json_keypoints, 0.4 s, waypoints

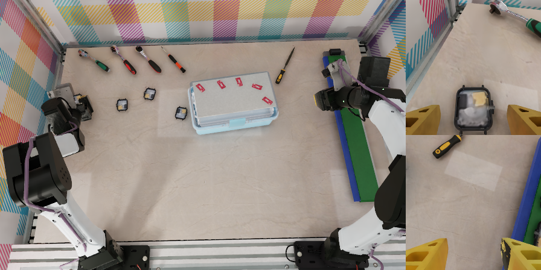R 453 -335 115, 53 18 -83, 35 -94 2, 44. L 498 480 33, 85 22 -48, 25 -97 0, 55. Camera 28 38 902, 36 1 -93, -2 -100 -2
{"right": {"points": [388.6, -356.2, 214.6, 441.4, -304.7, 114.8, 463.8, -364.5, 116.2]}, "left": {"points": [396.3, 453.5, 90.7, 507.5, 443.8, 32.9, 488.8, 516.2, 33.2]}}

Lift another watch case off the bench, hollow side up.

{"right": {"points": [398.3, -213.7, 287.4, 400.0, -170.4, 171.4, 443.4, -212.9, 172.1]}, "left": {"points": [396.3, 453.4, 90.7, 507.7, 443.2, 32.9, 488.7, 516.8, 33.2]}}
